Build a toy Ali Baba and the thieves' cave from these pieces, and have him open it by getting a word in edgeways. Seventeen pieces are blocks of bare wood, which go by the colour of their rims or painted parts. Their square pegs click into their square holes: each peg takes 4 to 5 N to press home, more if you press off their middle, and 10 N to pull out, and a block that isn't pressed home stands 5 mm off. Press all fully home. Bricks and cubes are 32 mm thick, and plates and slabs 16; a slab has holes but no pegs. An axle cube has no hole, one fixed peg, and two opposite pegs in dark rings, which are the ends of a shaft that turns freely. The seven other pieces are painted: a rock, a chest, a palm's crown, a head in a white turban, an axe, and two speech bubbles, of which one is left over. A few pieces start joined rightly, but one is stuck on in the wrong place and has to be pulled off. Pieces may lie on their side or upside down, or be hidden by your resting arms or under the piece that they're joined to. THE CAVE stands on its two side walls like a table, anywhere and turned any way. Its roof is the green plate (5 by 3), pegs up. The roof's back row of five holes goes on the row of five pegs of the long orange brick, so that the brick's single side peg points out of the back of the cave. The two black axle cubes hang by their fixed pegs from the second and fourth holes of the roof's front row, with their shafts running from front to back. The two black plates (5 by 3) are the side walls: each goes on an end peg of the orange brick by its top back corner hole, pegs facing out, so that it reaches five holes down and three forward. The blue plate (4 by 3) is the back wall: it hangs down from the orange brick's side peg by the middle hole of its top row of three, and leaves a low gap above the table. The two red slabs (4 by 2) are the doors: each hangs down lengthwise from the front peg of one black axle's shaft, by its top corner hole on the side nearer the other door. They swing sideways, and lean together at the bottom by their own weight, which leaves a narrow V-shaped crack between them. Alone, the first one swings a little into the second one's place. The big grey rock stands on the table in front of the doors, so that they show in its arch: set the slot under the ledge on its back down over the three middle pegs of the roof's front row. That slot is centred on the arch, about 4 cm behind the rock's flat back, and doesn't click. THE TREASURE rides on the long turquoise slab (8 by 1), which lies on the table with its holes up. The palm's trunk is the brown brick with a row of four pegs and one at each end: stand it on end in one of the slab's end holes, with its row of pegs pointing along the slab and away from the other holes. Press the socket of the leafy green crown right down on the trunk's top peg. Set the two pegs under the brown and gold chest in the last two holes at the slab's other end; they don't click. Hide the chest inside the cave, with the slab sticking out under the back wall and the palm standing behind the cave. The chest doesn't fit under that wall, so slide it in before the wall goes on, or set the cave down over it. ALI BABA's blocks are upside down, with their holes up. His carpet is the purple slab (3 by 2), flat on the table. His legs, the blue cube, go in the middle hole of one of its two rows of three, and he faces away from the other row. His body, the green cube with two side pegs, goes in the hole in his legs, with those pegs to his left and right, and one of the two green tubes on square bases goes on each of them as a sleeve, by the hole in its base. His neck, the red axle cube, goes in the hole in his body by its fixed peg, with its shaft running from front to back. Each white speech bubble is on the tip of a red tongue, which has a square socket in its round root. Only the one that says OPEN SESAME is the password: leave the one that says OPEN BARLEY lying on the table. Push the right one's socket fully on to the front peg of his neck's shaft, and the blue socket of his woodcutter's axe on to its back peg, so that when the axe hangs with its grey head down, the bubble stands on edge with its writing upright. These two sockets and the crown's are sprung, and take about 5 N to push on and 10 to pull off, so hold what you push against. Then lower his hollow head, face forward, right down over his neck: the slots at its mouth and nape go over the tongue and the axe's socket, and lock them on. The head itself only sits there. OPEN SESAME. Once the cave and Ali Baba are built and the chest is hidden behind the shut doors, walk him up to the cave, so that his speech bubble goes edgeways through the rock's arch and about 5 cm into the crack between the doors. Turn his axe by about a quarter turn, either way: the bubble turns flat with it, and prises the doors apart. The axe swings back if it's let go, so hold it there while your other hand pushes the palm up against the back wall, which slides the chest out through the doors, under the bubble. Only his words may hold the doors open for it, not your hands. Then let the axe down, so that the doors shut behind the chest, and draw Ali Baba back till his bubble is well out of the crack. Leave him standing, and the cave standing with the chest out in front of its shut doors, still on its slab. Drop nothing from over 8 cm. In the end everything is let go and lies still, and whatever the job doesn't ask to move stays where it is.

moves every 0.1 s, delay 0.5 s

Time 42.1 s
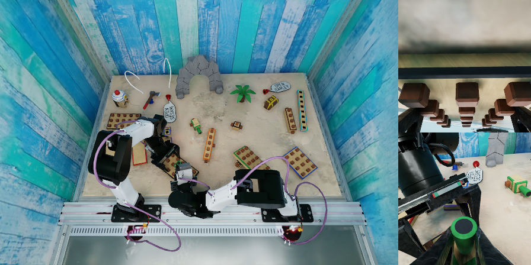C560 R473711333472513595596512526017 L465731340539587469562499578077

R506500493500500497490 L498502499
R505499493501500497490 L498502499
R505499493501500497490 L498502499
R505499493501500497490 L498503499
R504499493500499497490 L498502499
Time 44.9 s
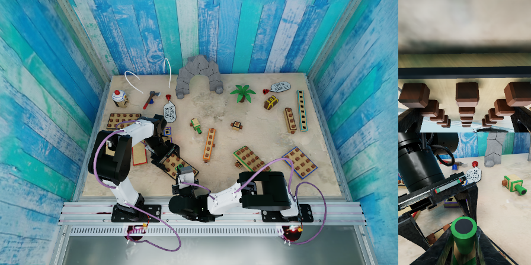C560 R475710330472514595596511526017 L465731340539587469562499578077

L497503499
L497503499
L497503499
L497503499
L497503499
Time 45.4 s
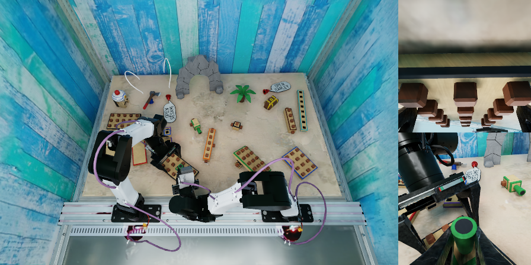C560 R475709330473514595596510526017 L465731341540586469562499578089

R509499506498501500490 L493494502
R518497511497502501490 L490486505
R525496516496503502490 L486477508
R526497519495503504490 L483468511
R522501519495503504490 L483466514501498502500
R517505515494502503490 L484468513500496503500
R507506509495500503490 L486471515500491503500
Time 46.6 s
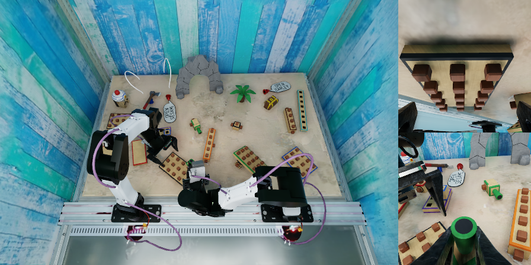C560 R487707334477517596597510521017 L462722346541586471560498580089

R497504505497499503490 L486485537499472501500
R497504505497499503490 L485488539500472500500
R497503506497499503490 L486490541501473499500
R497503506497499503490 L487491541503475498500
R498503505498500503490 L491491533504481498500
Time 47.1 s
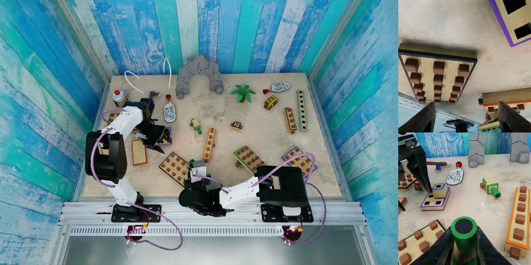C560 R487707334477517596597509522017 L457716357544588483538499593055

R498502503498500503490 L492491530504484497500
R498502502498500503490 L493491529505486497500
R498502503498500503490 L492491529505486497500
R497502503 L493491527505488497500
R497501502 L494490526505489497500
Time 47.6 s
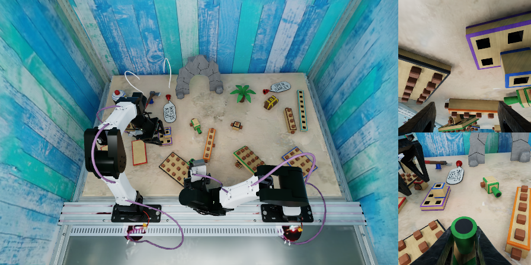C560 R487708335477518596597510522017 L452717367546589493510503599055

R497501503 L494490525505490497500
R497501503 L494490523505491498500
R497501502 L494490522505492498500
R497501503 L494490522505492498500
R497501503 L494490521506493498500
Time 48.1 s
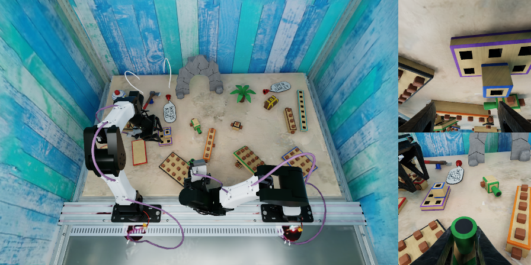C560 R487708335477518596597511521017 L450718371547588498497504600055

R497501503 L495489519506494498500
R497501503 L496488517506496498500
R497501502 L497488515505497498500
R497501502 L497488514505497498500
R497500502 L497488514505497498500
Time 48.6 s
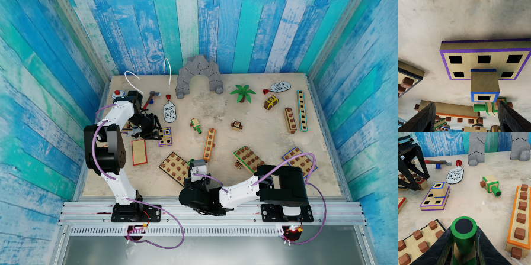C560 R487708335477518596597511521017 L449719374547588500491504599055

R497500501 L497488514505497498500
R498500501 L497488514505497498500
R498500501 L497488514505497498500
R498500501 L497490512504497498500
R498500501 L498493508503498499500
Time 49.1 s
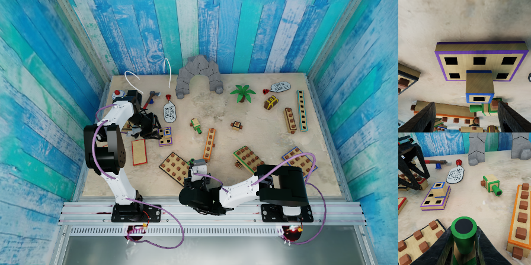C560 R487708335477519595597512521017 L449720375547588501490504599055

R498500501 L500496504
R498500501 L500497502
R498500501 L500497502
R498500501 L501497502
R498499501 L500497502
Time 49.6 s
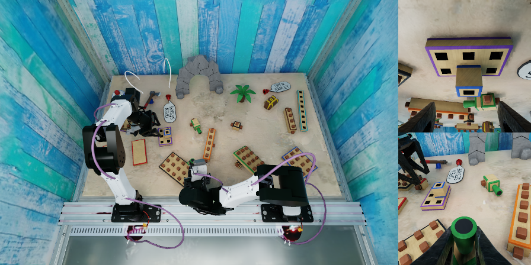C560 R487708335476519595597512521017 L448717377548588505487501599055

R498499500 L500497502
R498499500 L501497502
R498499500 L501497502
R498499500 L500497502
R498499500 L500497502
R498499500 L500497502
L501497502
L501497502
L500497502
L500498502
L505505502
L509513503
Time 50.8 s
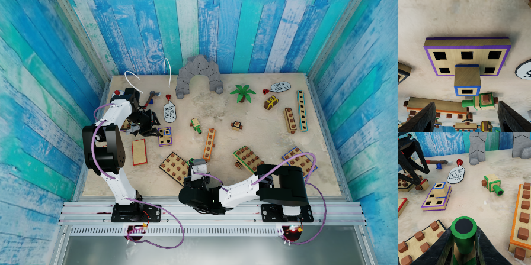C560 R487708335476519595597513521017 L448717378548587506487501599055

L513520502
L514526499
L513524495
L512521495
L510518496
L509516495
L509517494
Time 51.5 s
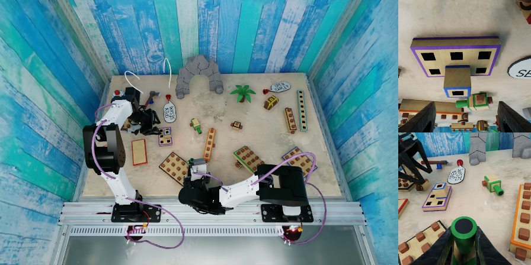C560 R486708335476519595597513521017 L449719380548587509485498599055

L509517493
L508516492
L508516492497501500500
L508516492
L508516492
